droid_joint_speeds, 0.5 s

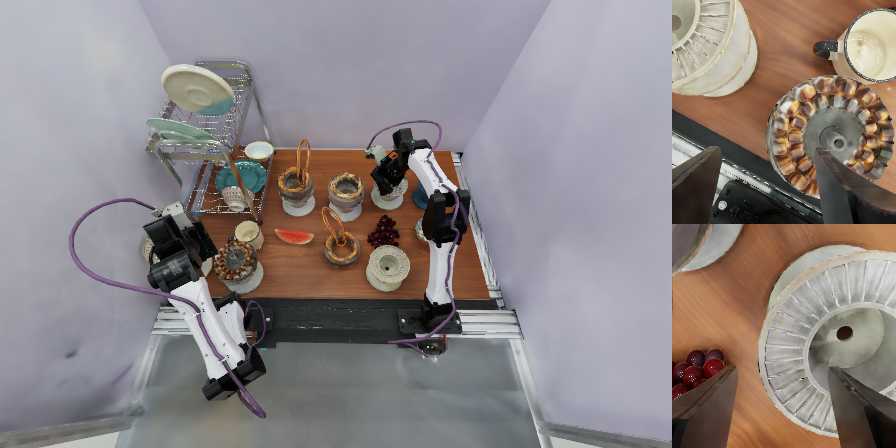R joints 11 126 116 -61 -19 -42, 471 -183 125, 24 38 -89, 83 -56 -1, 57. L joints 32 38 62 -69 2 2, 139 386 254, 62 35 -70, 49 -87 0, 57. Camera -182 5 961, 50 0 -86, 1 -100 1

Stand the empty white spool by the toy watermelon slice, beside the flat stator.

[0.01, 0.05, -0.03, 0.05, 0.04, 0.02, 0.34, 0.00, 0.00, 0.00, 0.00, 0.00, 0.00, 0.33]
